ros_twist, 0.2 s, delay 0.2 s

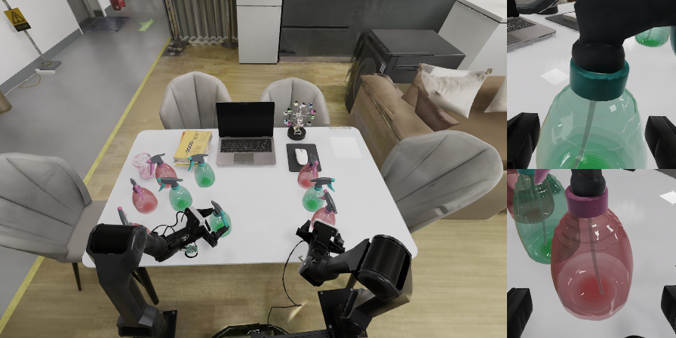R 261 -266 84, 79 -42 -45, -48 -88 -3, 89. L 320 111 86, 60 -75 -29, -79 -62 -1, 75. Camera -115 0 864, 66 -3 -75, -5 -100 0

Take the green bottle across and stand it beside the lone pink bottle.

right_twist: {linear: {x: -0.037, y: 0.088, z: 0.025}, angular: {x: 0.07, y: -0.10, z: 0.58}}
right_gripper: {position: 0.090}
left_twist: {linear: {x: 0.000, y: -0.011, z: 0.077}, angular: {x: 0.00, y: -0.01, z: -0.02}}
left_gripper: {position: 0.048}
